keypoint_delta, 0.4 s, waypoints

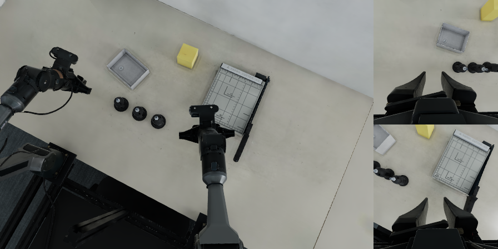R 58 947 167, -1 95 32, 100 0 4, 33. L -362 955 336, 15 94 30, 90 -1 -44, 34. Camera 1101, 0 98 19, 100 0 0

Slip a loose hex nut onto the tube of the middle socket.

R523503468504499510513499501 L500500500504500498496500502
